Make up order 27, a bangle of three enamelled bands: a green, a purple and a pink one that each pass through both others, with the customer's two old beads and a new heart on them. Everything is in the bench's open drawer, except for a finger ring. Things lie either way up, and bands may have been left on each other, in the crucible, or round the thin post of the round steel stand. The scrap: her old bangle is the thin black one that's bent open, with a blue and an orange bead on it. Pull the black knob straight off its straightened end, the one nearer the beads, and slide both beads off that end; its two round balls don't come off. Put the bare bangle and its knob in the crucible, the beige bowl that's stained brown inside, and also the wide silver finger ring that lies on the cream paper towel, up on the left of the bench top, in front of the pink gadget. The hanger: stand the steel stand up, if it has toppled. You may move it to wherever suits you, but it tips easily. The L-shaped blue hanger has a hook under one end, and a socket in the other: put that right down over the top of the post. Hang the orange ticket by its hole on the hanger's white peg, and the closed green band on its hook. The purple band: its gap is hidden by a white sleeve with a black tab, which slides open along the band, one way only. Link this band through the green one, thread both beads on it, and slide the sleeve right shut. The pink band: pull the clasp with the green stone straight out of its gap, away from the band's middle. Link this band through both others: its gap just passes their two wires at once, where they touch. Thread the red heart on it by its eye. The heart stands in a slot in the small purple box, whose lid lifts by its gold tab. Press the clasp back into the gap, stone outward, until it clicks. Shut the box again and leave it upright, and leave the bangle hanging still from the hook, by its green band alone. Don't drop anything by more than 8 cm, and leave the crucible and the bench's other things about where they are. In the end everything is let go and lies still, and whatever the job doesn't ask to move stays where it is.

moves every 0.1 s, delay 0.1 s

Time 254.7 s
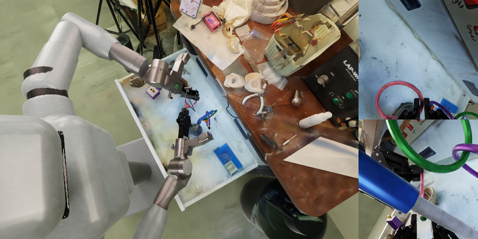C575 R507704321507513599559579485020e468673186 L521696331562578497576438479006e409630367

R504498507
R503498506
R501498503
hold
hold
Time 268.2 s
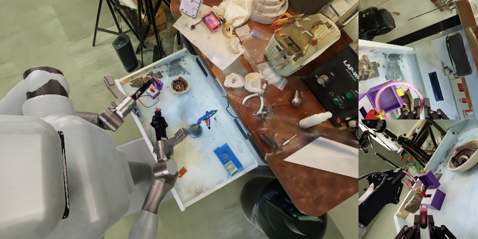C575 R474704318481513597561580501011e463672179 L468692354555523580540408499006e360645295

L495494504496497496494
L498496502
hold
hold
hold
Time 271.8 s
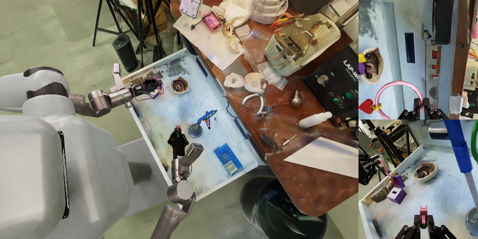C575 R499696295494534594587548488011e472664159 L480681345585523547520403511006e352631307

R533494488494502485490 L528492494494514494494
R525494492497501489490 L520493499497509496494e506509513
R524496496496501490490 L523494500497509496494e510514512
R528498497495502487490 L531495499495511494494
R524496499497501489490 L527494502497509495494
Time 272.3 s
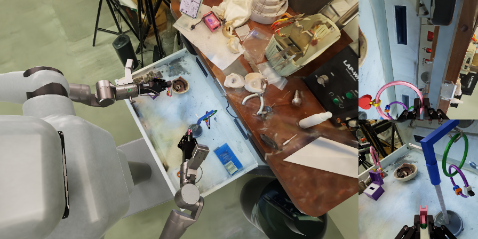C575 R512694291505542591594528482011e477661156 L492679342595518527514403517006e355634315

R521498500496501490490 L528496502497509495494
R526500500495501488490 L533496500496511495494
R525499500496501489490 L532495502496510495494
R521500500496501492490 L533495501496510495494
R518501500497501493490 L536497500495511495494e531527512
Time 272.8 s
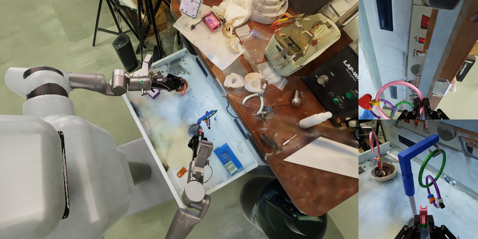C575 R523693291514545588597509480011e483660158 L506676342599512510509403522006e363643325

R516499500498501493490e503501505 L533496500496510495494e530527506
R508500500498501496490 L531499496497507495494
R503499500 L532505488497506497494
L523505488498504498494
L519506486e518520485
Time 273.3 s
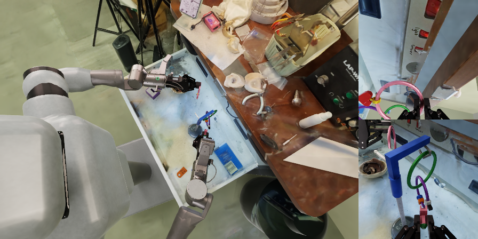C575 R528694291519548586598500478011e484661160 L523677339600504492506404527006e379655330

L519510481e517522479
L513505485
L511505488
L512507488
L512507485
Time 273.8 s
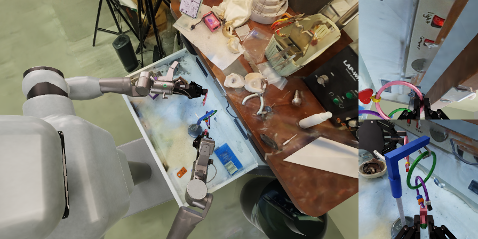C575 R528693291519548586598500478011e484661160 L530680332600504492506404527006e385662325

L508504491
L507504493
L507504494e507506492
L506503493e506506492
L505503494
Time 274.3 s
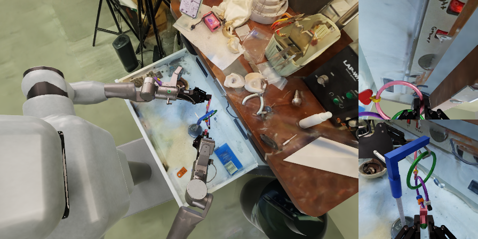C575 R528693291519548586598500478011e484661160 L534682328600504491506404527006e389664322

L505503495
L505503495
L504502496
L504502496
L503501498
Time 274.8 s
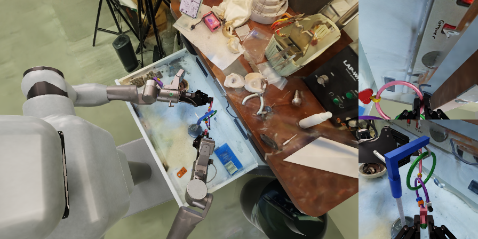C575 R528693291519548586598500478011e484661160 L536684325600504491506404527006e391666320

hold
hold
hold
hold
hold
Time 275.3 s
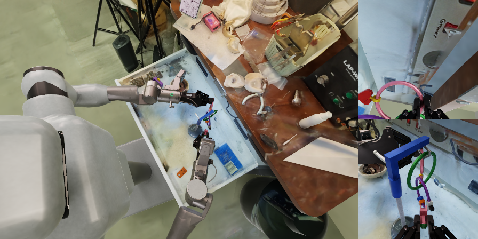C575 R528693291519548586598500478011e484661160 L536684325600504491506404528006e391666320

hold
hold
hold
hold
hold
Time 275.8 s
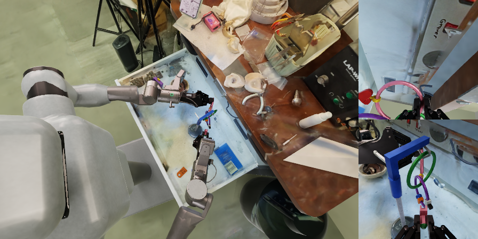C575 R528693291519548586598500478011e484661160 L537684325600504491506404528006e391666320

hold
hold
hold
hold
hold
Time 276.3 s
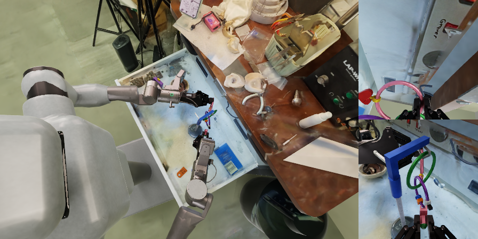C575 R528693291519548586598500478011e484661160 L537684325600504491506404528006e391666320

hold
hold
hold
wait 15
L499500497
L498500494
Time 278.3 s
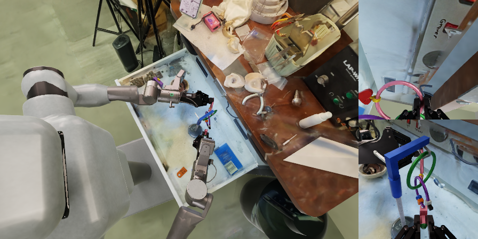C575 R528693291519548586598500478011e484661160 L537684325600504492506404528006e391666320

L498500492
L498500492
L498500493
L498500493
L498500493
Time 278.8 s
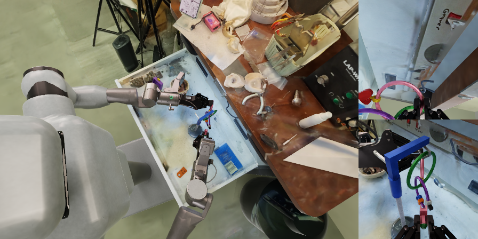C575 R528693291519548586598500478011e484661160 L536684322600503492506404528006e390666319

L498500493
L498500494
L498500494
L498500493
L498500492
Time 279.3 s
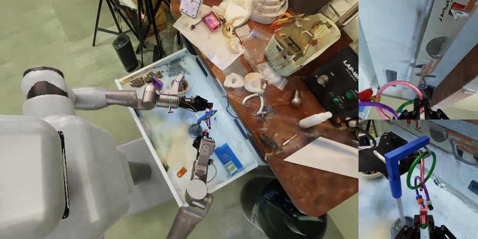C575 R528693291519548586598500478011e484661160 L535684319600504492506404528006e390666318

L498499491
L497499491
L497500492
L498500493
L498500493
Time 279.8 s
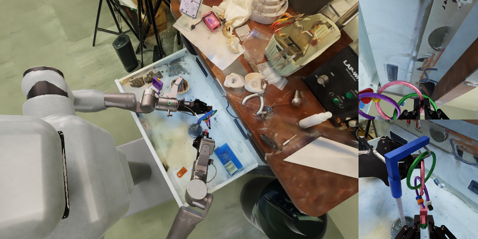C575 R528693291519548586598500478011e484661160 L534684315600504492506404528006e389666316

L498500493
L498500493
L499500496
L499500498
hold
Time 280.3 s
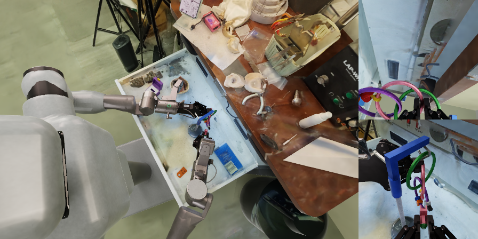C575 R528693291519548586598500478011e484661160 L534684313600503492506404528006e388666315

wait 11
R501501504500499501490
R502501508499499502490
R502501506
R501499506
R500501506498500501490
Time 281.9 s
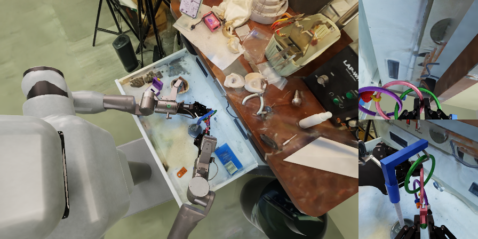C575 R529693293518548586598501479011e485661162 L534684312600504491506404528006e388666315

R500501507
R501500507
R502501506
R501501504
R500501502
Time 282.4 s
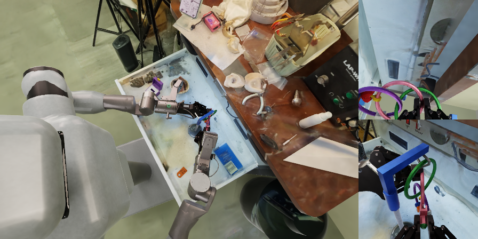C575 R530693296518550585598502479011e487662165 L534684312600504491506404528006e388666315

R499502501
hold
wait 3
R500500501
R501500502
hold
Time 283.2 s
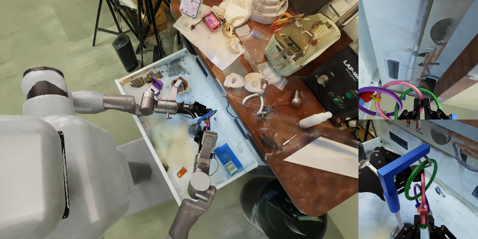C575 R530694297518550585598502479011e487662166 L534684312600504491506404528006e388666315

hold
hold
hold
R499500501
R499500502
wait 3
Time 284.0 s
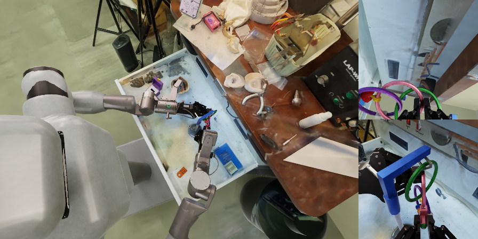C575 R530693297518550585598502479011e487663166 L534684313600504492506404528006e388666315

hold
R501500502
R501500503
R501500504
R500500504
R500500504
R501500504
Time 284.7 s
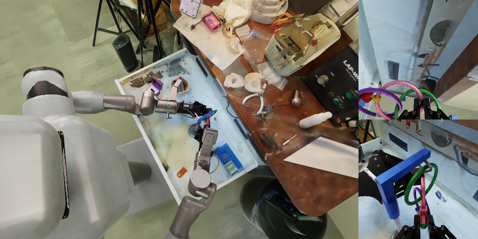C575 R530693299518550585598501479011e488663168 L534684313600504492506404527006e388666315

R501500504
R501500504
R501500504 L500499498
R501500504 L500499497
R501499505 L500499496
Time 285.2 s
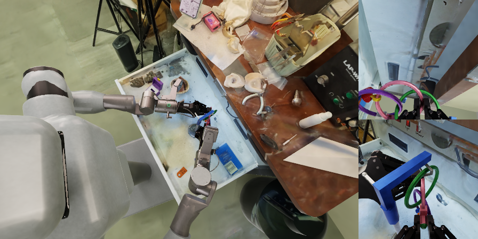C575 R530694300518550585598502479011e488663169 L534684314600504493506404527006e388666315

R501499505 L500499494
R501499503 L500499493
R501499502 L500499492
R501499502 L500499492
R501498502 L500498492
